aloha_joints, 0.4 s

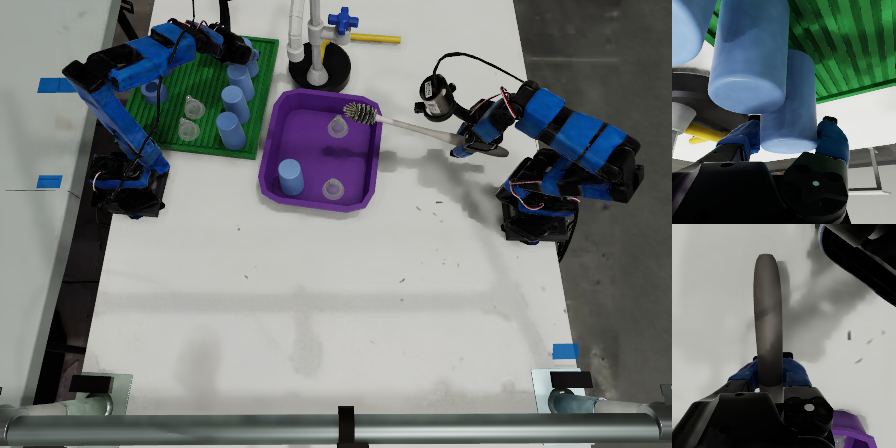R joints 40 -49 54 71 125, 76 -202 76, 15 20 -97, -99 10 -13, 10. L joints -59 3 23 25 92, 252 174 75, 54 -35 -76, 54 84 -1, 38. Camera -276 -11 672, 33 0 -94, 6 -100 2
[-1.034, 0.046, 0.396, 0.434, 1.605, 0.34, 0.692, -0.857, 0.937, 1.246, 2.181, 0.09]

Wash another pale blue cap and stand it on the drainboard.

[-1.042, 0.098, 0.453, 0.319, 1.595, 0.47, 0.692, -0.857, 0.937, 1.246, 2.181, 0.00]
